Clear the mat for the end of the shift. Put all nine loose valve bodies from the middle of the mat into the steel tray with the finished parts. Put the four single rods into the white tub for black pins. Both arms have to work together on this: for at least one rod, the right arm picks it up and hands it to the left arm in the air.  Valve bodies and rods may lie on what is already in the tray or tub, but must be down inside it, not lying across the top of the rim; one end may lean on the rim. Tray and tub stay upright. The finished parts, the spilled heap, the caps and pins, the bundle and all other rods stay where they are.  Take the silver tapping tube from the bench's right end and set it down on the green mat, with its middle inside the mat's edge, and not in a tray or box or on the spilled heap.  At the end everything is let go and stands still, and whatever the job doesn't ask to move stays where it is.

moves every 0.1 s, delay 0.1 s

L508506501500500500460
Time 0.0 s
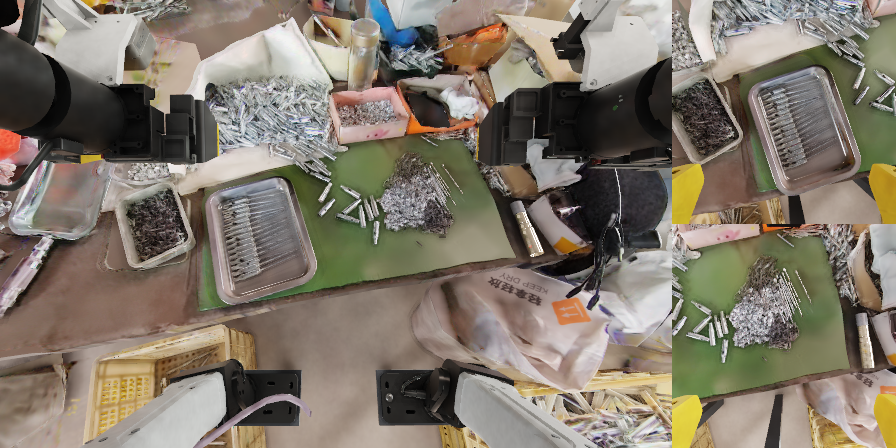C564 R553563308502588548600499496094 L446564309503588547600497499094

L515513502500500500460
L531526504499500500460
L542534503498499500467
L551541503494498500479
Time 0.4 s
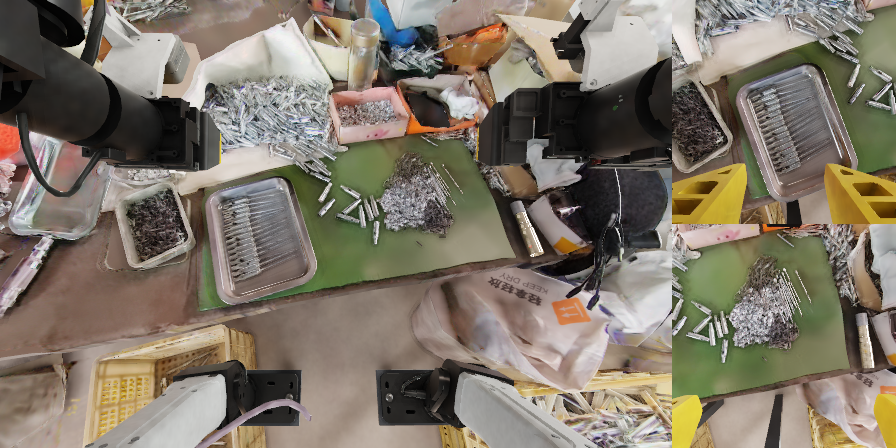C564 R553563308502588548600499496094 L451569310504589546600498496043

L552545503490497500495
L551548506488496501500
L551552508486496502500
L552554507486496502500
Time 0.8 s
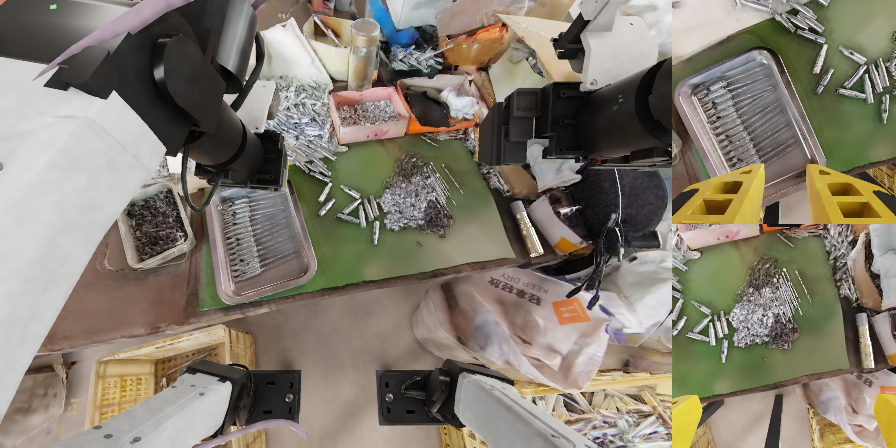C564 R553563308502588548600499496094 L473585312507593535599497489023

L553552507487496502500
L554552506487497502500
L555551507487497501500
L557548509488498501500
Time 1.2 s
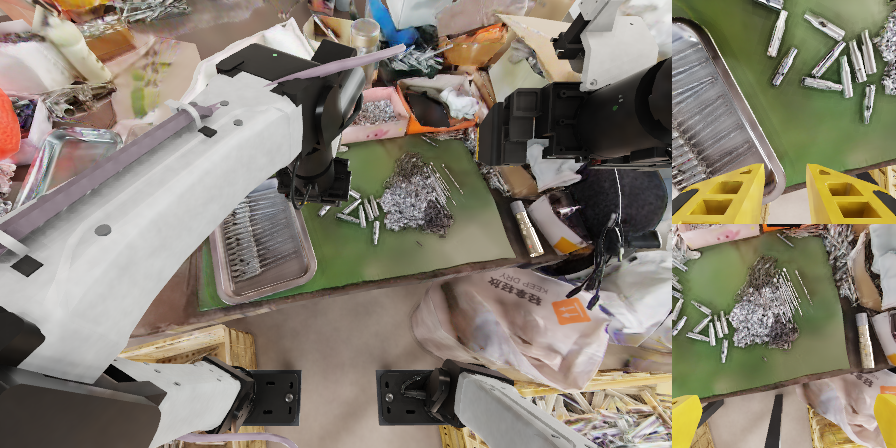C564 R553563308502588548600499496094 L491604314504598518599499487023

L560543512490499499500
L558541509493499497500
L554542505494498497500
L540534500496498497500
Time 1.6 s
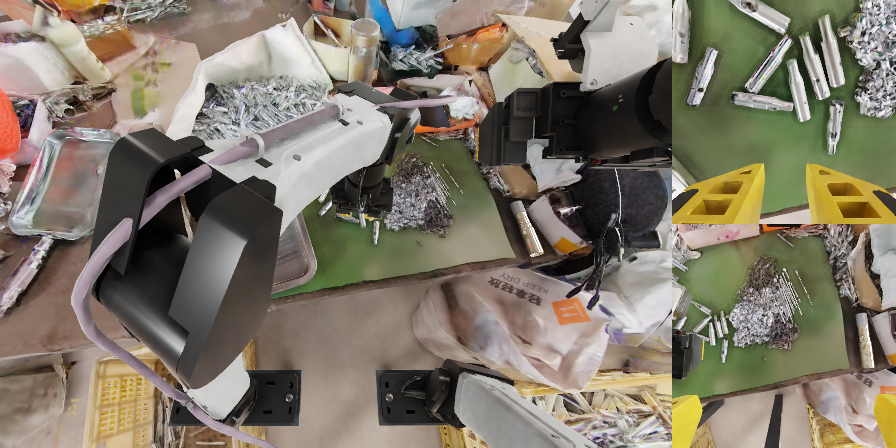C564 R553563308502588548600499496094 L509621316501600505599500486023

L531527499499497497500
L518513500500497497500
L510506499
L505504499
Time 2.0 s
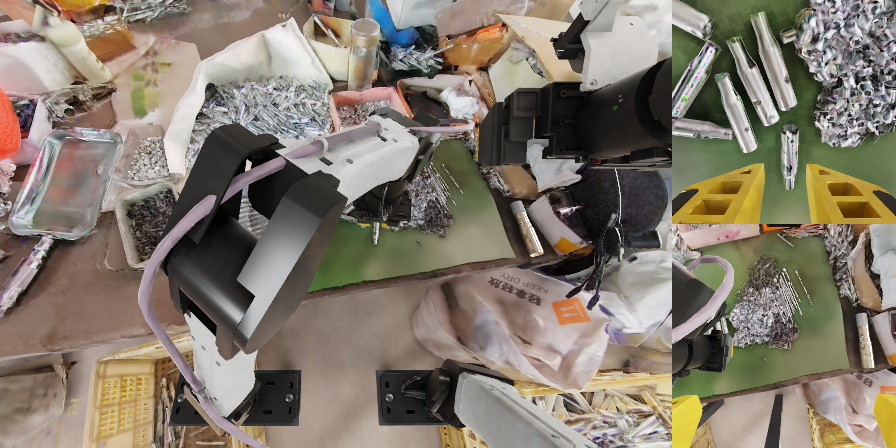C564 R553563308502588548600499496094 L517629316503600504599498487023

L504504500
L504504500
L504503500
L504501500
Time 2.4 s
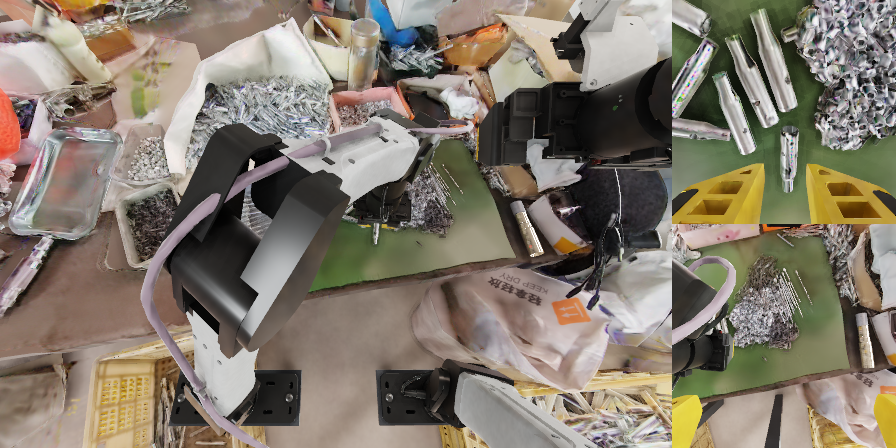C564 R553563308502588548600499496094 L517630316502600503599498488023

L503499500
L502499501
L501498502
L501498502
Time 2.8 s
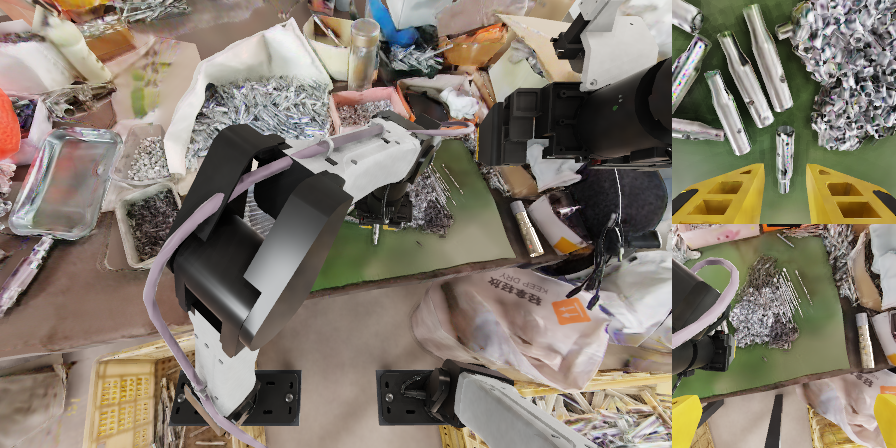C564 R553563308502588548600499496094 L518630315503600503599497488023

L501499502
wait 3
L499503500500502501500
L499507498499503502500
L498512497498503503500
L497515496497503503500
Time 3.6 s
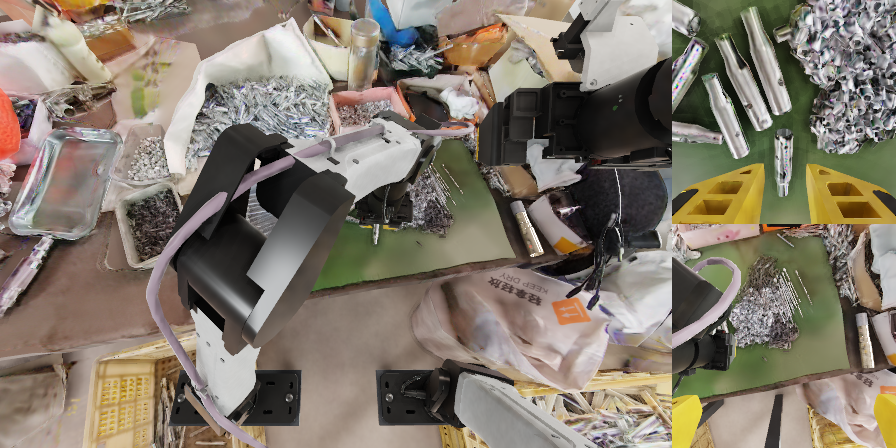C564 R553563308502588548600499496094 L518631315502600502599498488023

L497515496497503503500
L497514496497503503500
L497511496497503503500
L497508497498502502500
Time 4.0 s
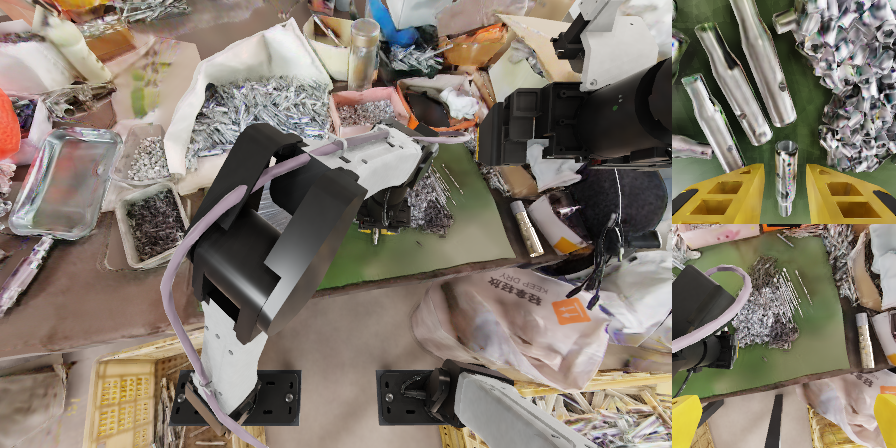C564 R553563308502588548600499496094 L518635315500600499599500488023

L498503498
L498503498
L498503498499502501495
L498503498499502501495
L498503498499502501494
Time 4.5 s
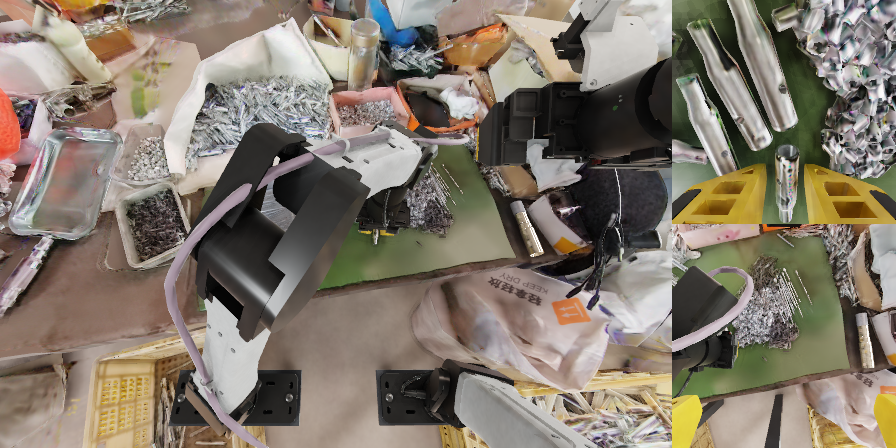C564 R553563308502588548600499496094 L518636315499600498599500487019

L498503498499502501494
L498503498499502501494
L498503498499501501495
L498503498499500501495
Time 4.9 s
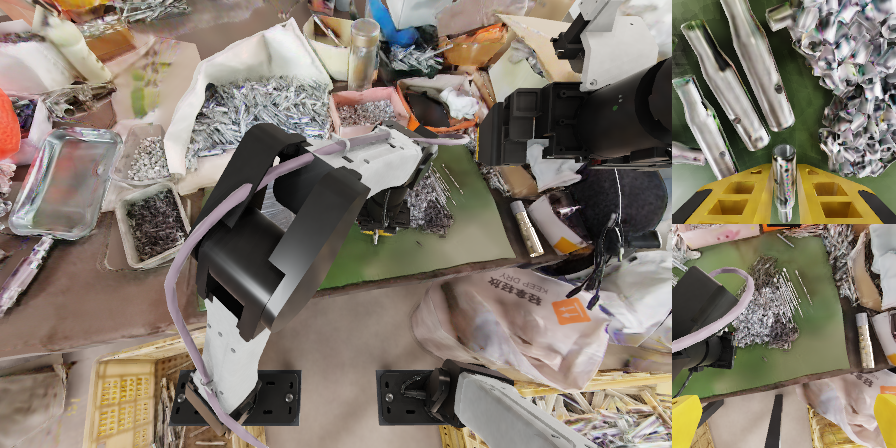C564 R553563308502588548600499496094 L518636315500600498599500486012

L498502499500500501495
L498502499500500501495
L498502499500500501507
L498502499
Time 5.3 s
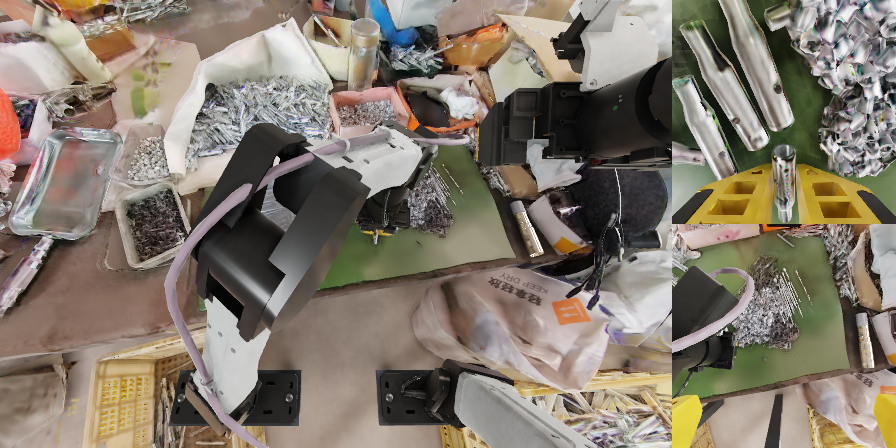C564 R553563308502588548600499496094 L518636315500600498599500486011

L498492499
L498481499
L495467500500499501500
L496454505503498499500
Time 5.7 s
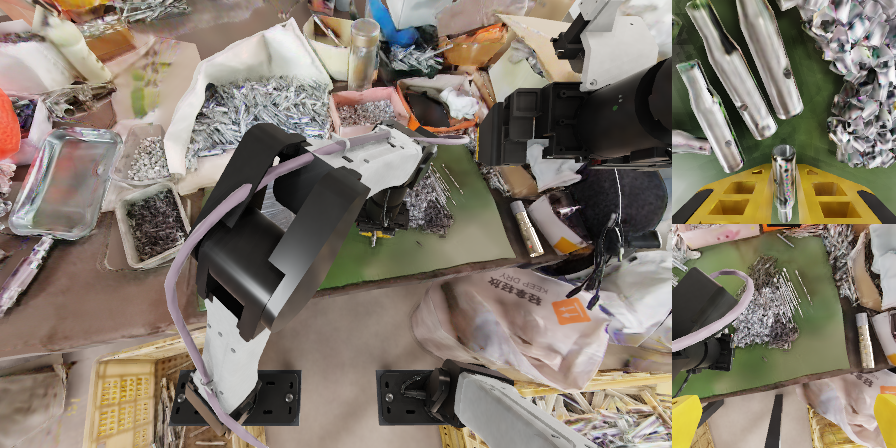C564 R553563308502588548600499496094 L516635313497600495599502486011

L485454509505494496500
L474457510507490495500
L452463508508485495500
L434472503506483497500
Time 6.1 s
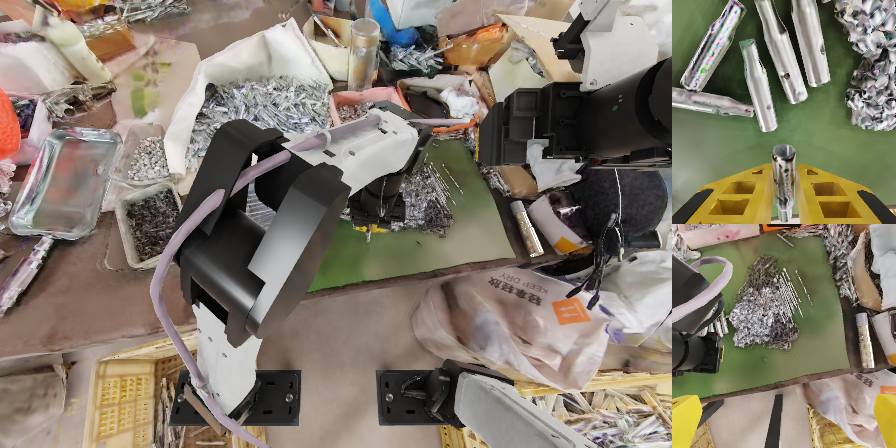C564 R553563308502588548600499496094 L513629313496600494599503488011

L423481500505482498500
L422484502506483497500
L421484501506485498500
L422484500506486498500
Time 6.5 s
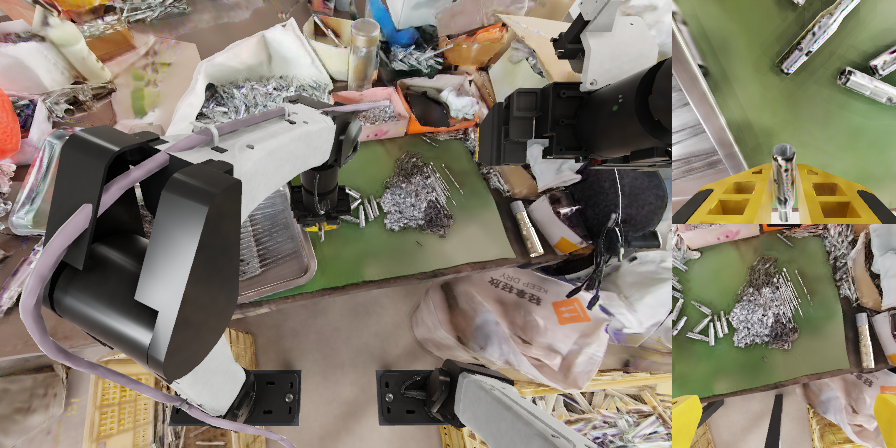C564 R553563308502588548600499496094 L485625312498600493599503511011

L433488501506487498500
L443492500506489499500
L461504500506493499500
L472514500506497500500
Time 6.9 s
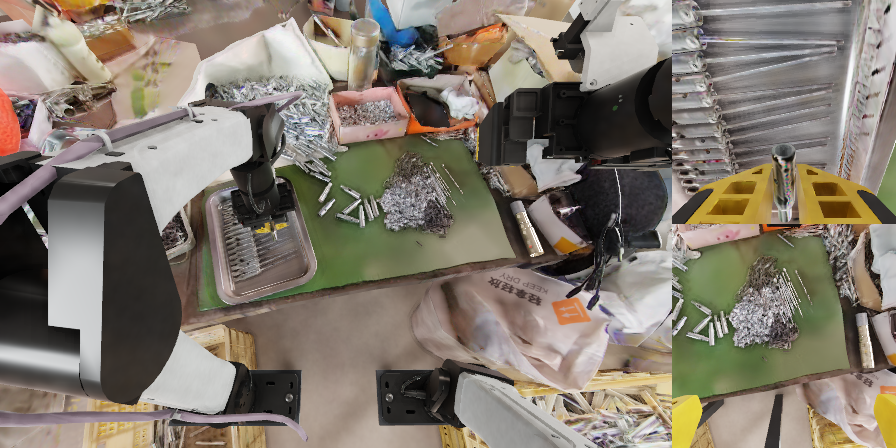C564 R553563308502588548600499496094 L465625312500600494596502527011

L484516499505499500500
L491515498503500500500
L495508499
L495502499
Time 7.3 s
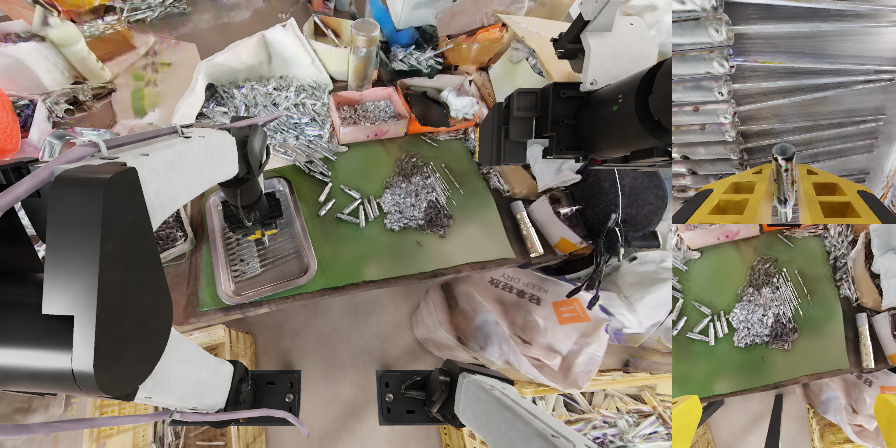C564 R553563308502588548600499496094 L459632312500600498596501529011

L496498500
L496496501503498500500
L496496501502498500500
L496496500
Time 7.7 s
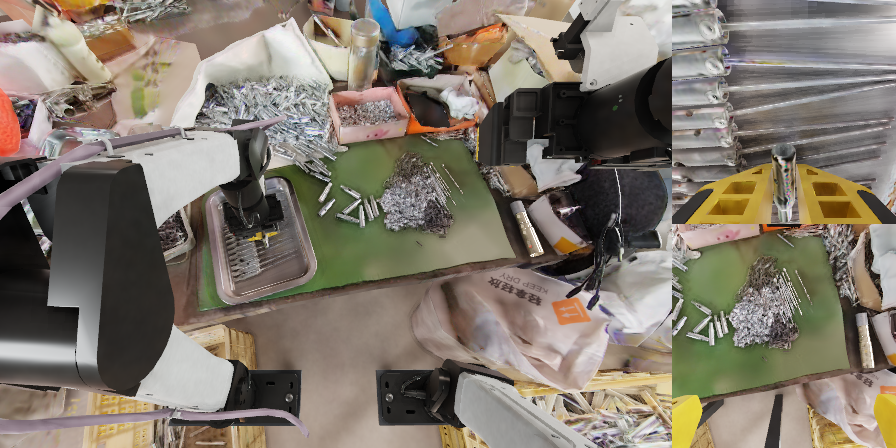C564 R553563308502588548600499496094 L459634311500600497596501528011

L496496501
L498496501
L499496501
L500496501
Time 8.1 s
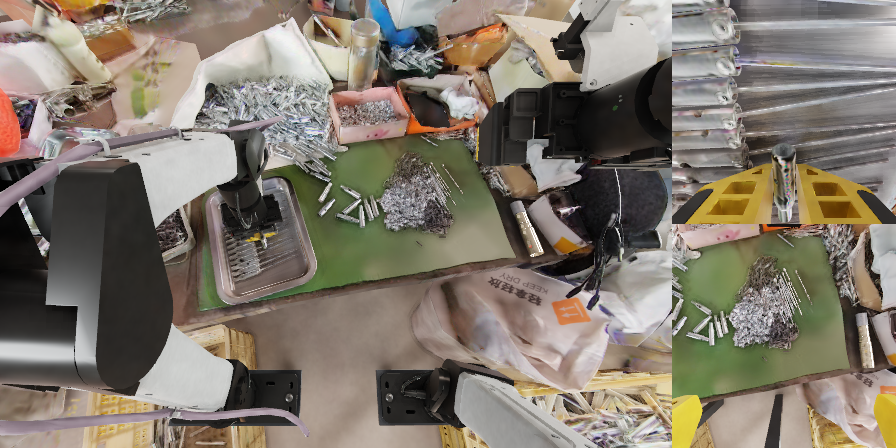C564 R553563308502588548600499496094 L458634311500600497596501529011

L500496501
L500496502
L500498501
hold
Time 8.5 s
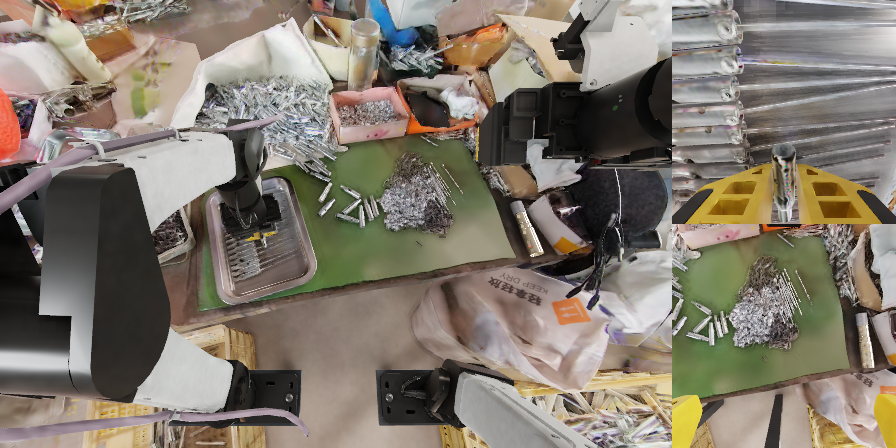C564 R553563308502588548600499496094 L458633311500600498596501529011

hold
L500490501501500500514
L500480501501500500506
L505470505501497500500
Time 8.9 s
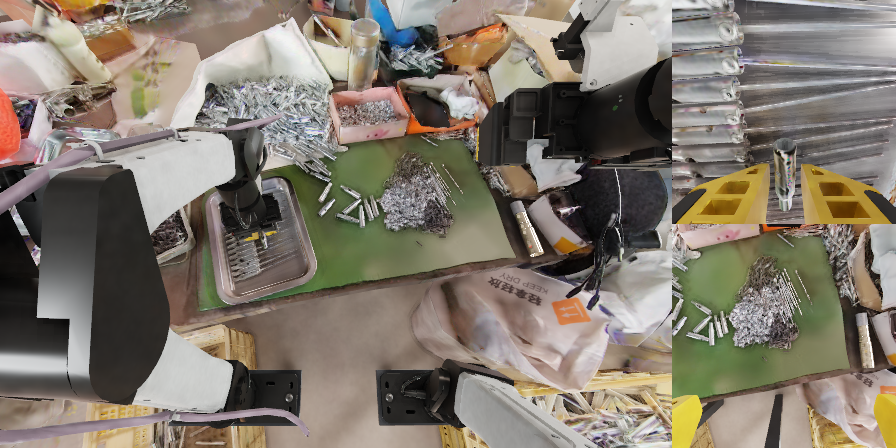C564 R553563308502588548600499496094 L458632311500600498596501529019

L510463513502493499500
L522469524504486499506
L533478528505480499506
L549489534503476498500
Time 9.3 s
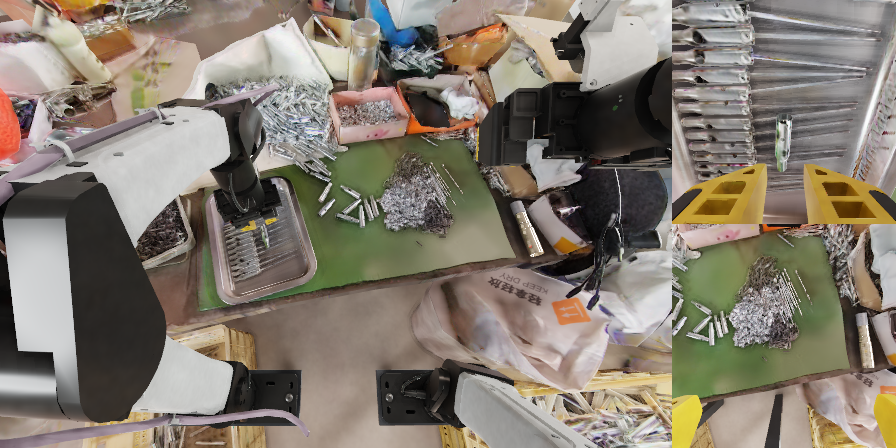C564 R553563308502588548600499496094 L461622314500600501593500537021

L558499537500473498500
L565506540498471498500
L567507540498469497500
L563506539499468497500
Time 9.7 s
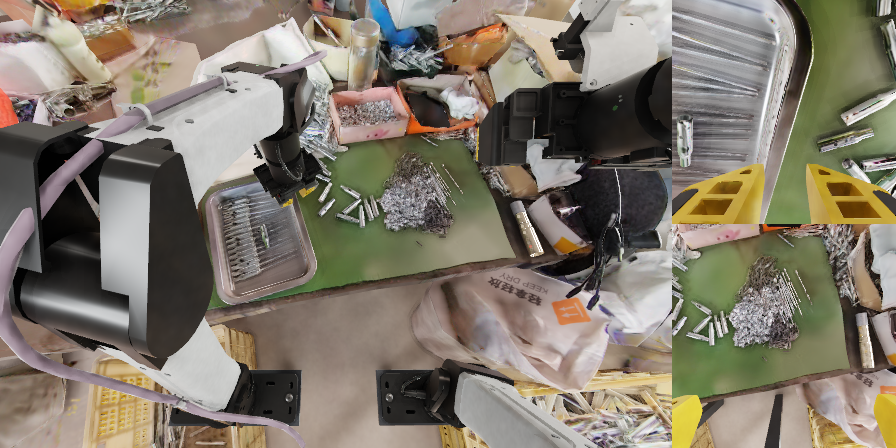C564 R553563308502588548600499496094 L479619327501600505583497556023

L559507535499468498500
L551515526498472498500
L546523519498476499500
L534529508497484500500
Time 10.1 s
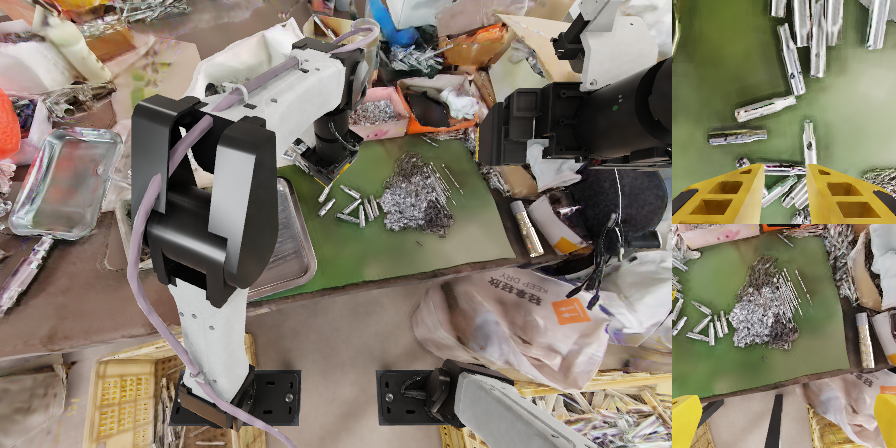C564 R553563308502588548600499496094 L497620339503600507565493576023

L527531502497490500500
L517523500497494501500
L511517500498497501500
L507513499498498501500
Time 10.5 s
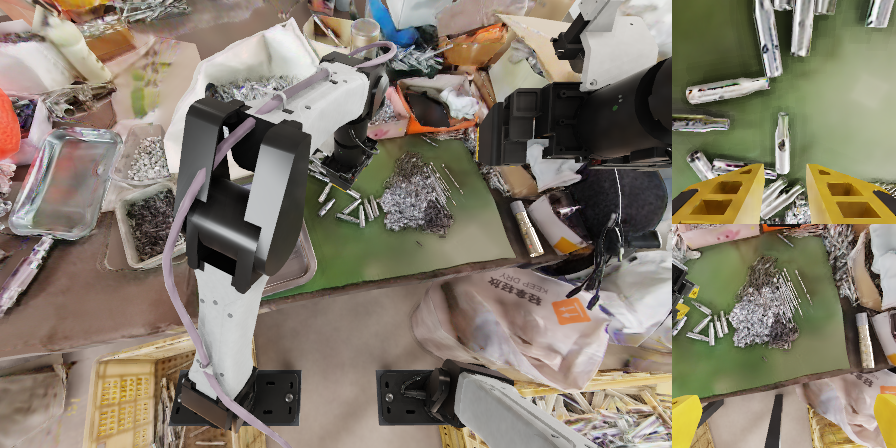C564 R553563308502588548600499496094 L503626340502600506556494582023

L507511500
L506511499
L506511499
L506510500
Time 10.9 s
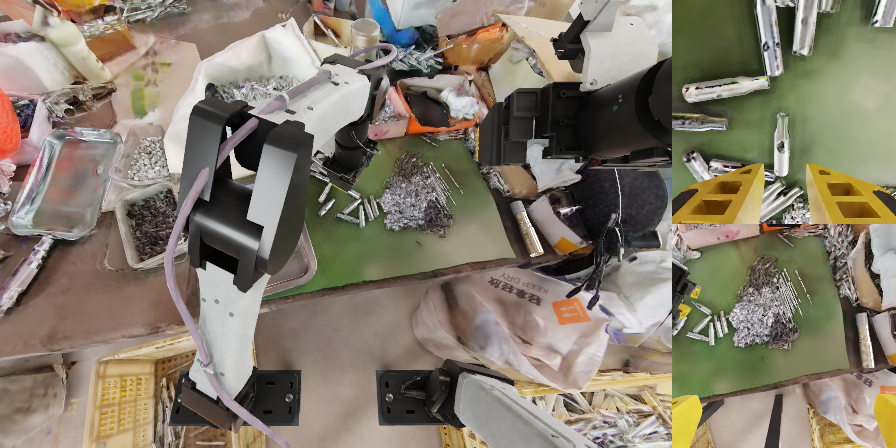C564 R553563308502588548600499496094 L504627340502600505555494583023

L504506500
L502501501
L501498502
L500499502
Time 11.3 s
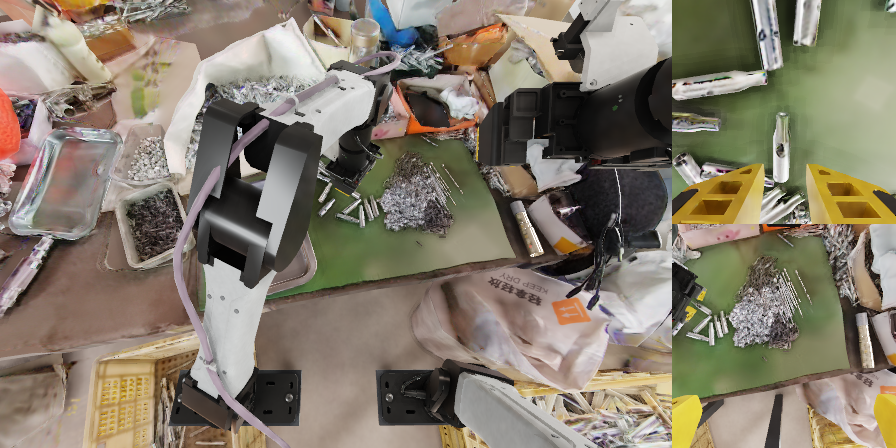C564 R553563308502588548600499496094 L505629339501600504555496583023

hold
hold
hold
L501505498498502501500
L502509496497504501500
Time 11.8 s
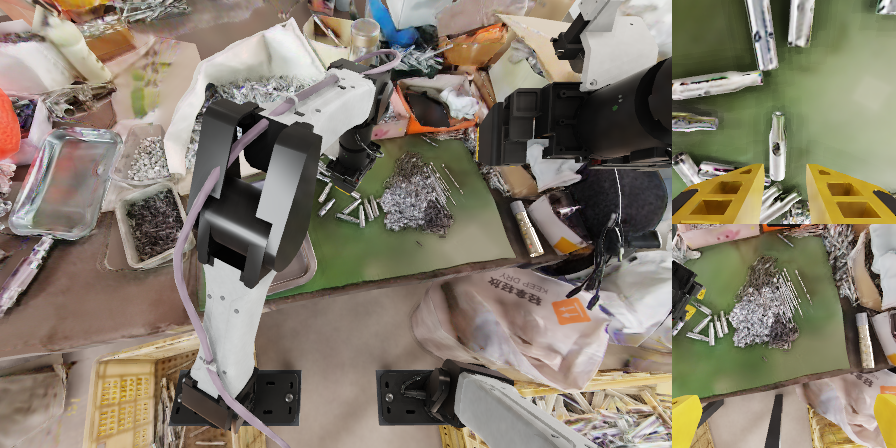C564 R553563308502588548600499496094 L505629340501600505555495583023

L502514495496504502500
L501516494496504502500
L500515494496504502500
L499514494496503502500
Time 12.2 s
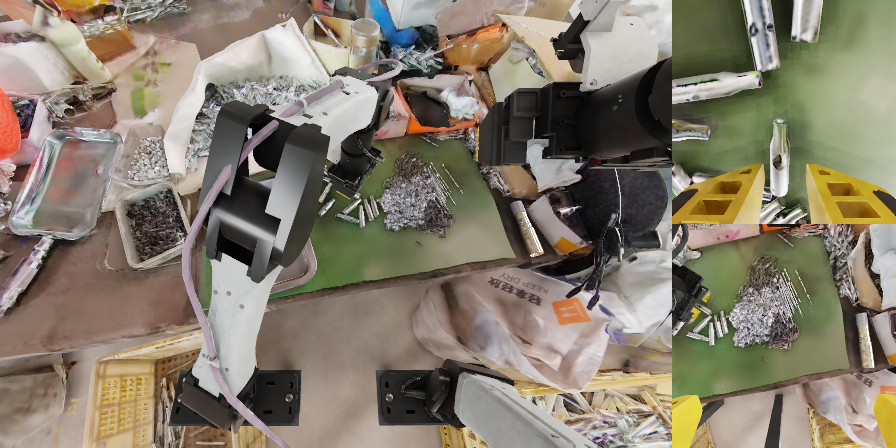C564 R553563308502588548600499496094 L506633339500600501556499583023

L498511495497503501500
L499508495497503501500
L499505496498503501500
L499504496498502501500
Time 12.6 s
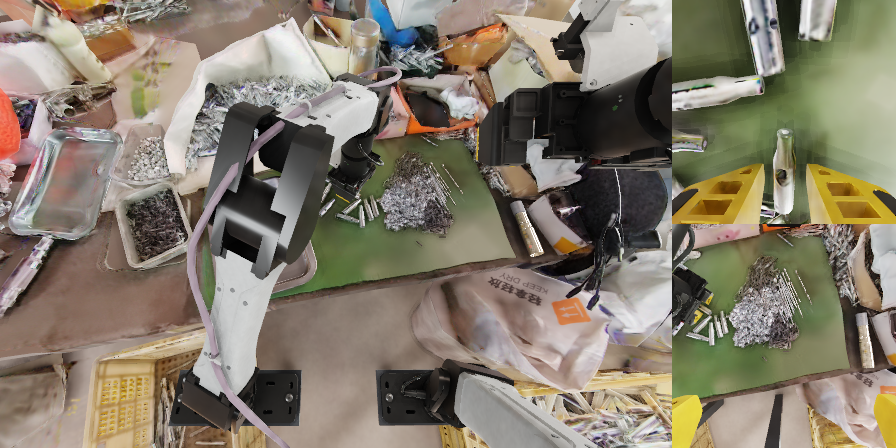C564 R553563308502588548600499496094 L506636339499600499557501582023

L499503497498502500495
L500502497499502500495
L500502498499502500494
L500502497499502500494
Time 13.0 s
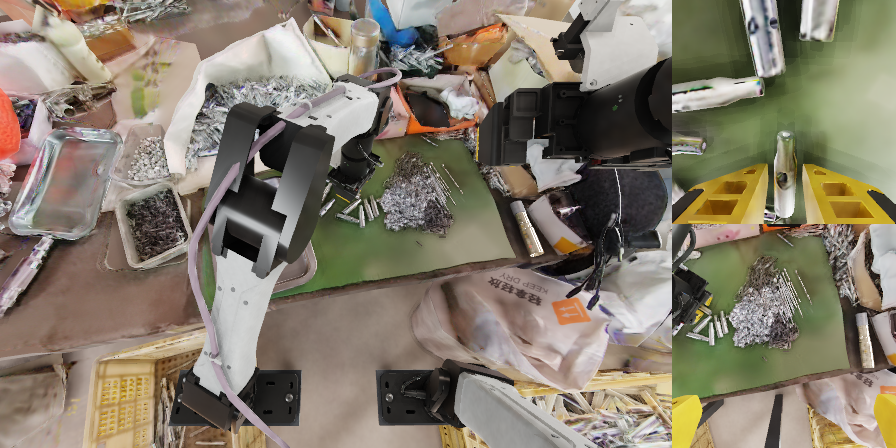C564 R553563308502588548600499496094 L505636339499600499557502582018

L500502497499502500494
L500502497499501500495
L499502497499500500495
L499502497499500500495
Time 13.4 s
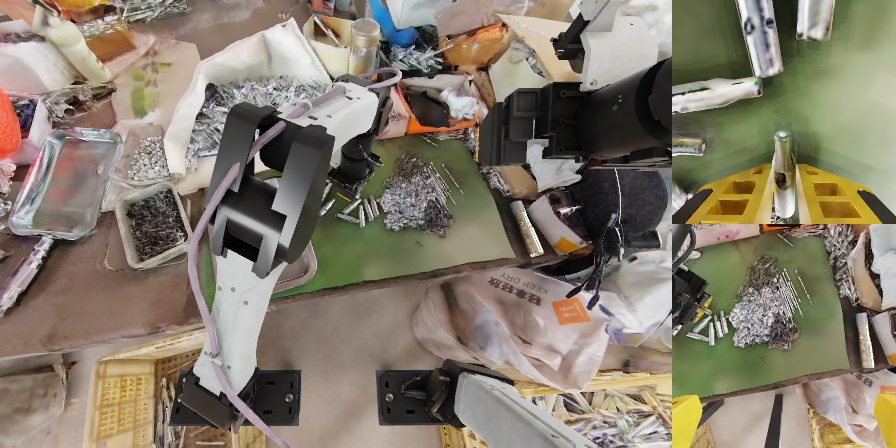C564 R553563308502588548600499496094 L505636339499600499558502581011

L499502497499500500495
L500502497499500500495
L499502497499500500507
L499502497
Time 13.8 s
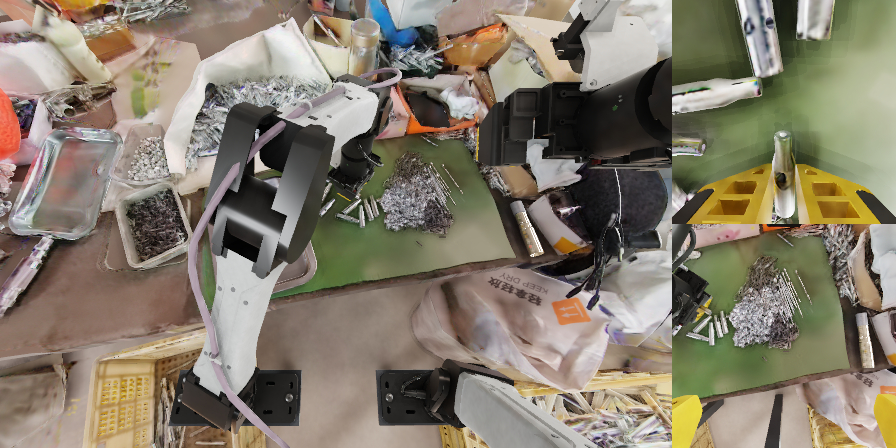C564 R553563308502588548600499496094 L505636339499600499558502581011

L499492497
L499483497
L497469498500501500500
L497455503502503499500
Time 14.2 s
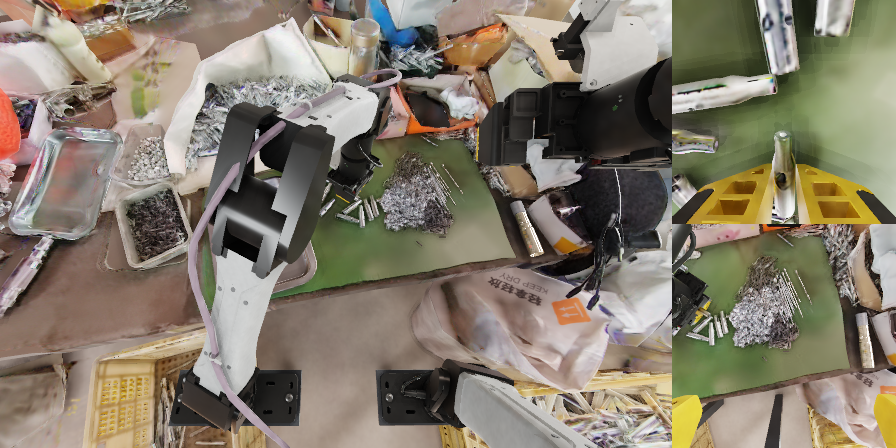C564 R553563308502588548600499496094 L504636336497600495558506581011

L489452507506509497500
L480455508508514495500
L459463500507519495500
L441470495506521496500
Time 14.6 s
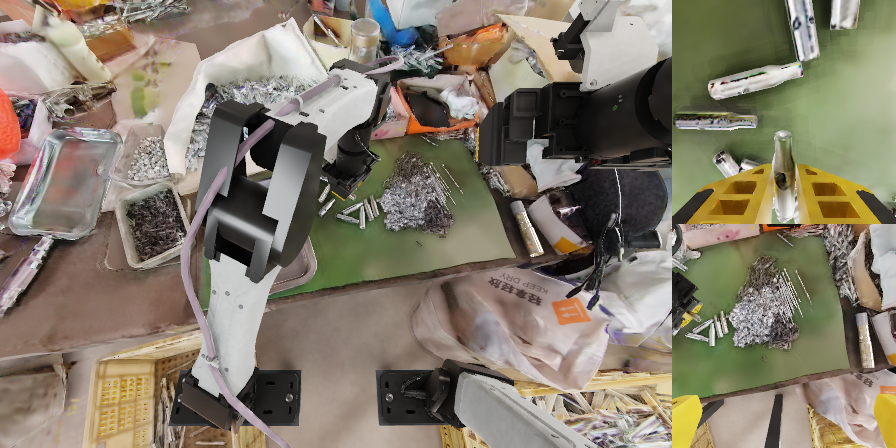C564 R553563308502588548600499496094 L501629334496600493566508574011

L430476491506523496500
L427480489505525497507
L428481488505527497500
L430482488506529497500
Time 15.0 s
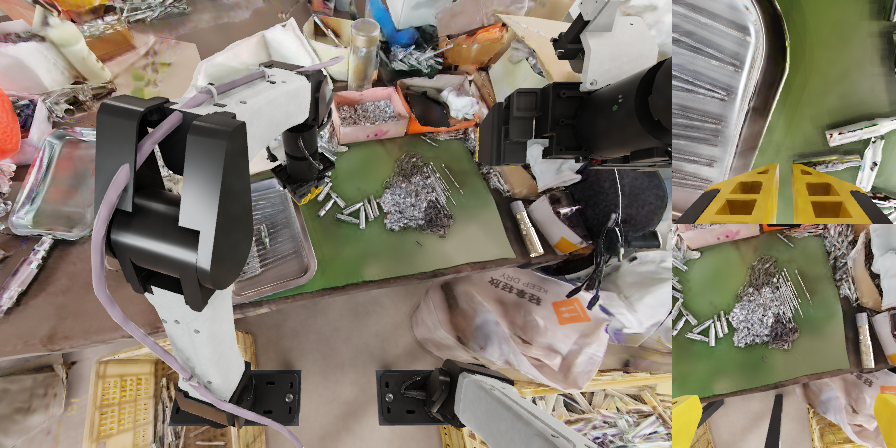C564 R553563308502588548600499496094 L478626328498600493580506560006

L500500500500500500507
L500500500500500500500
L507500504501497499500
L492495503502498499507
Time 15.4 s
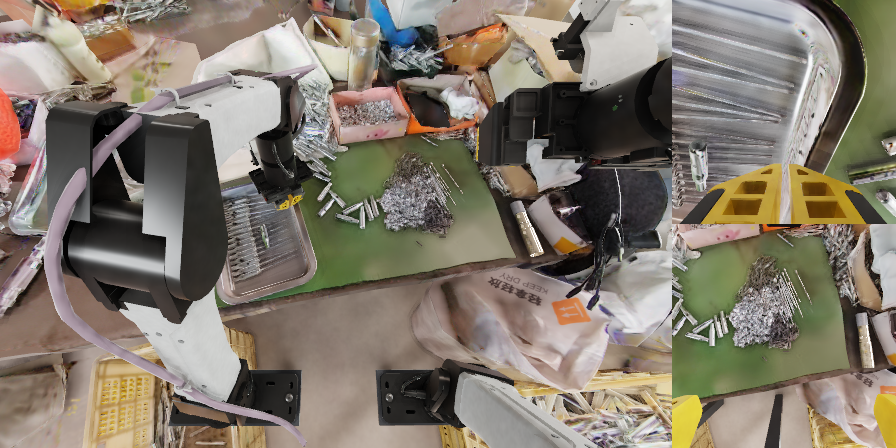C564 R553563308502588548600499496094 L471627325498600491586506551003

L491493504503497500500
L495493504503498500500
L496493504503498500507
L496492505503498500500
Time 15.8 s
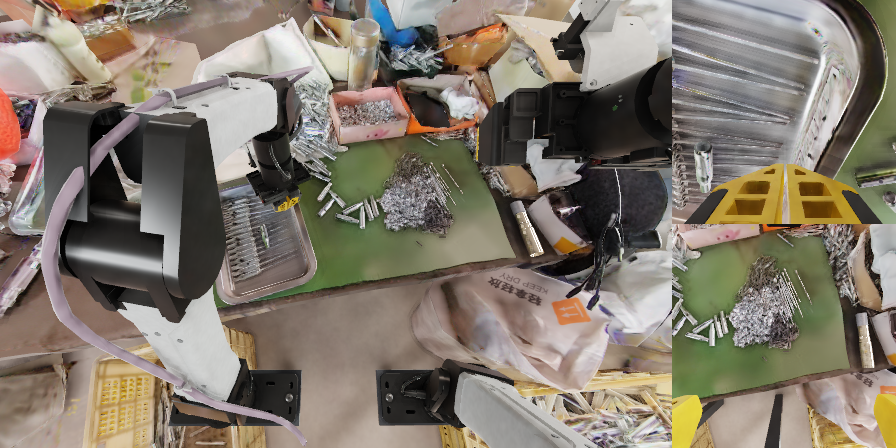C564 R553563308502588548600499496094 L470628325498600490585506552000

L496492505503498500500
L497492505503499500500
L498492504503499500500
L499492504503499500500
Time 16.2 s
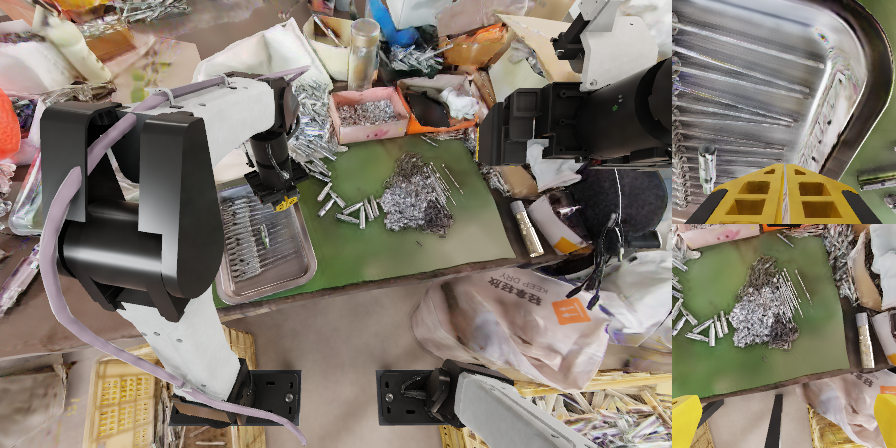C564 R553563308502588548600499496094 L469628325498600490585506552000

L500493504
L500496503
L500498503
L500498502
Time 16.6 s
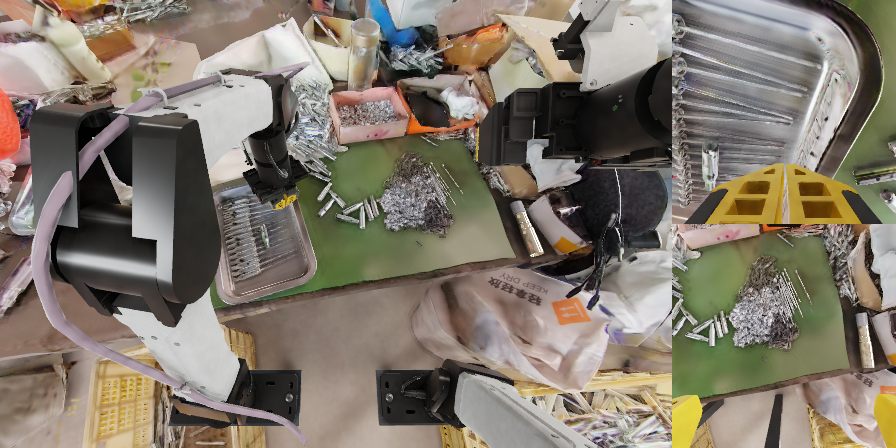C564 R553563308502588548600499496094 L469626325499600492585505553000

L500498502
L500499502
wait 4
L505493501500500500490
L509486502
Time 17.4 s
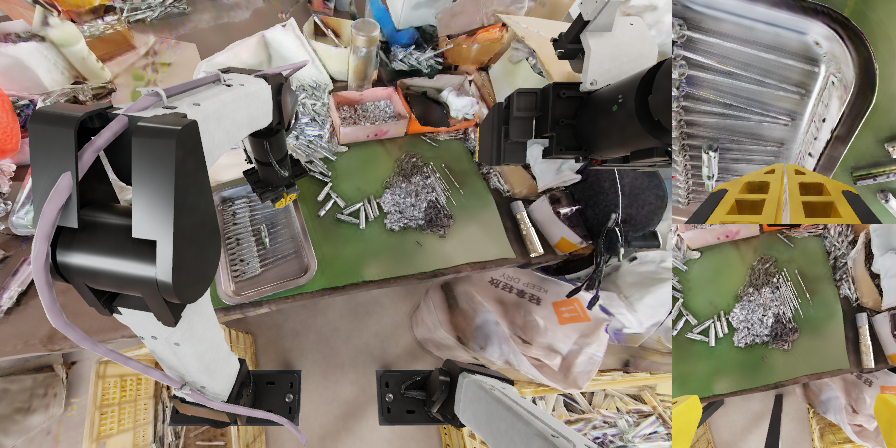C564 R553563308502588548600499496094 L469626326499600493585505553000

L528486508503498499524
L545491509504496498524
L560498509503494498515
L565505510502492497500
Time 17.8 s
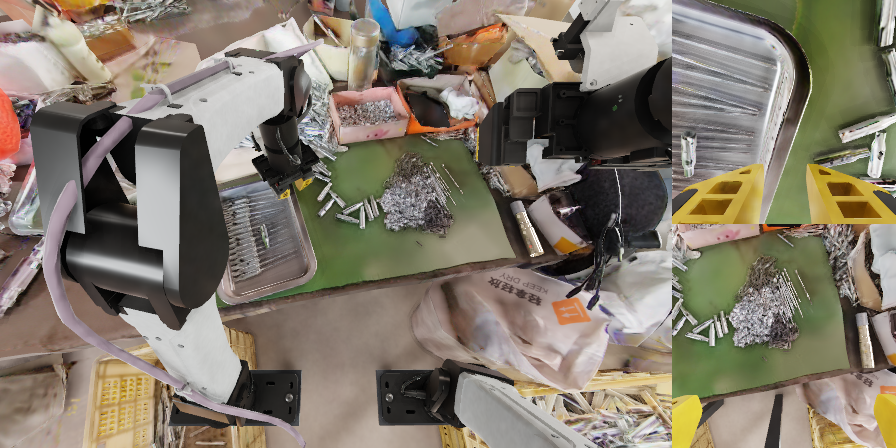C564 R553563308502588548600499496094 L474620330499600499584501555023

L557520506500491497500
L549534499498490498500
L537540494497492499500
L528541490495494500500
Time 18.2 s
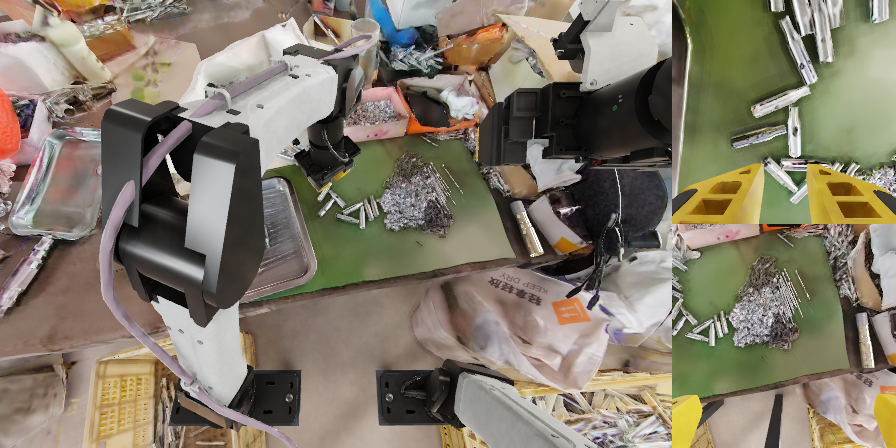C564 R553563308502588548600499496094 L495619335503600509579492560023

L514536486493496501500
L505533485491498502500
L502528485492500503500
L502526487492501502500
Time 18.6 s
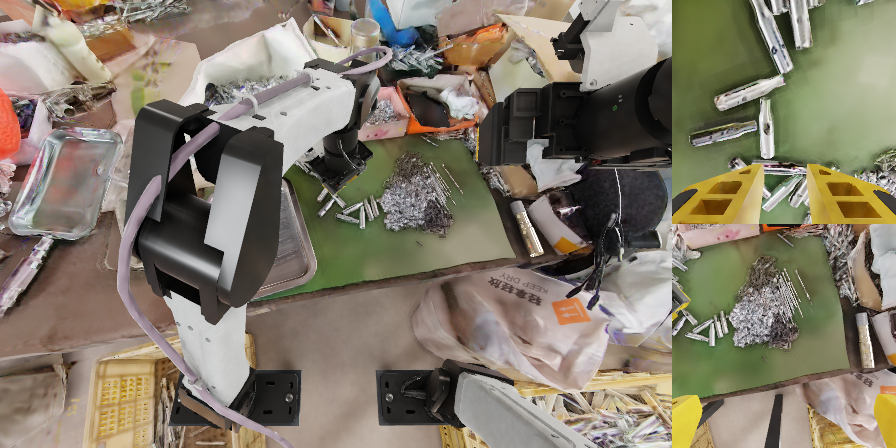C564 R553563308502588548600499496094 L500623335504599511576490564023

L502525486492501502500
L502525486492501502500
L502522488493501502500
L503513493496501501500
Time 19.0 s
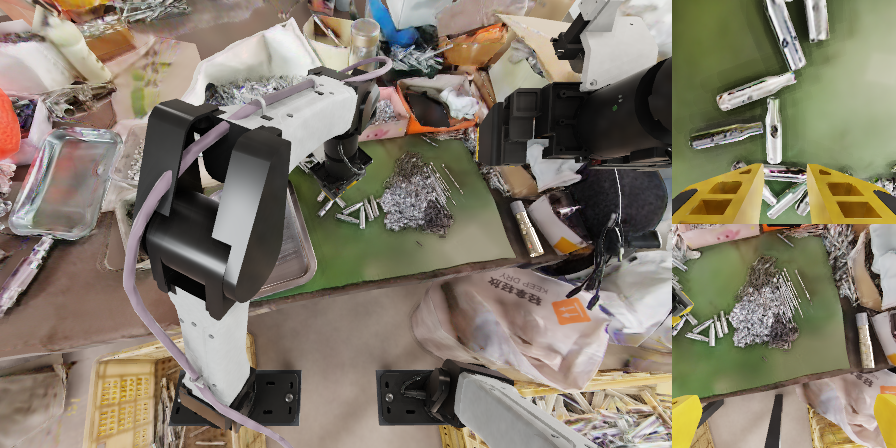C564 R553563308502588548600499496094 L500627333502600507576494564023

L502504497
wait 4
L501503499499501500500
L502507497498501501500
L502512496497501502500
L501517495496501502500
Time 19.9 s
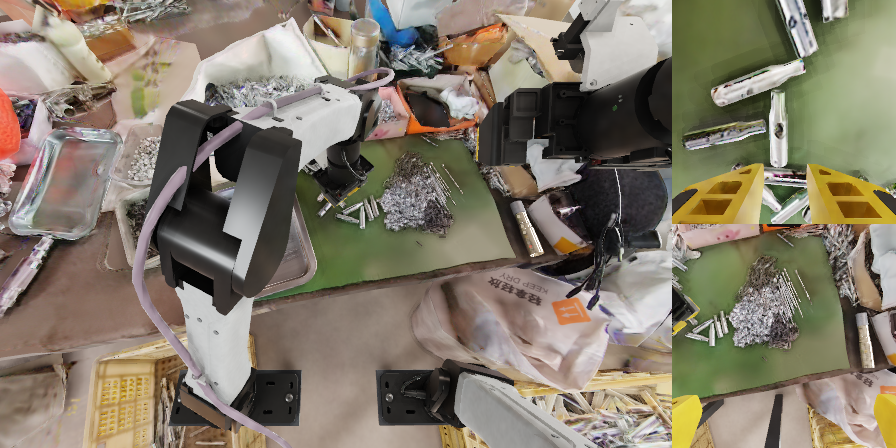C564 R553563308502588548600499496094 L500630332502600503577496564023

L499518495495500502500
L498516496496500502500
L498512497497500502500
L498508498
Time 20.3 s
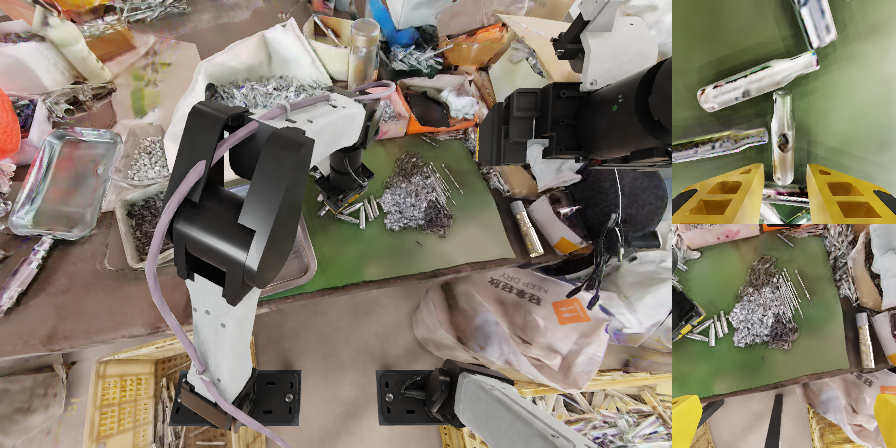C564 R553563308502588548600499496094 L501634330500600499577500563023

L499505499
L499504499
L499503500499500501495
L499503500499500501495
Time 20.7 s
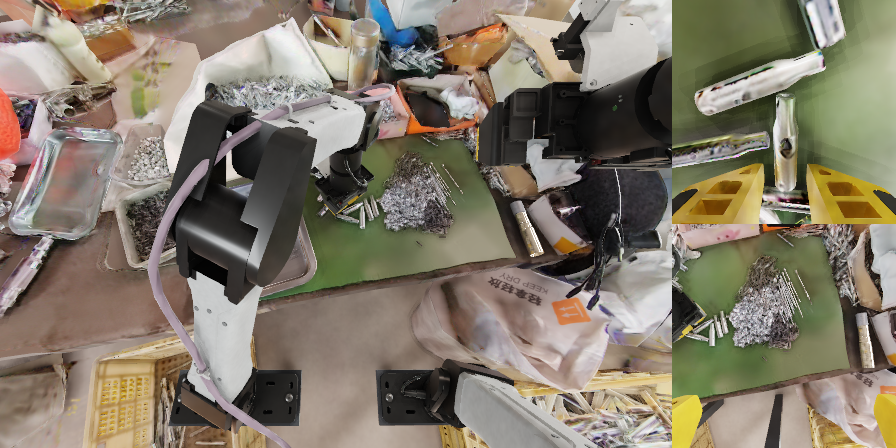C564 R553563308502588548600499496094 L501636330500600499577501563023

L499503500499500501494
L499501500499500501494
L499501500500500500494
L500501502500500500495
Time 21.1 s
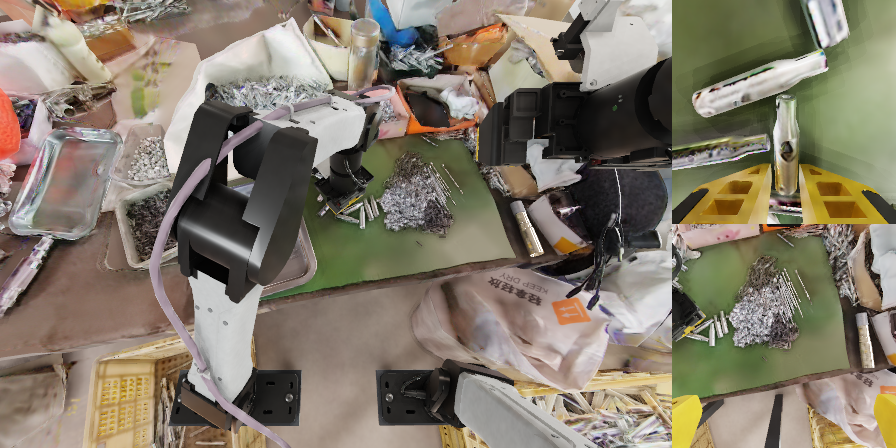C564 R553563308502588548600499496094 L500636330500600498577502563014

L499501500500500501495
L499501501500500500495
L500501501500500500495
L499490500500500500495
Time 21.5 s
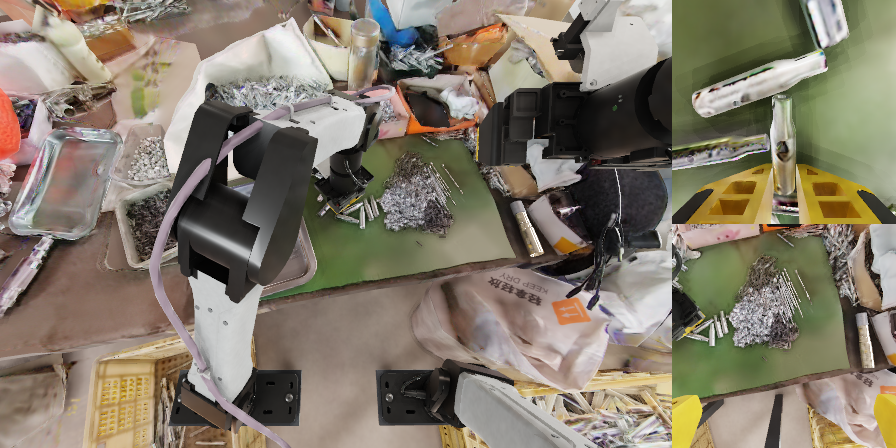C564 R553563308502588548600499496094 L501636330500600498577502563011

L499480501500500500507
L496465502501501500500
L494453505503503499500
L481457504505508498500
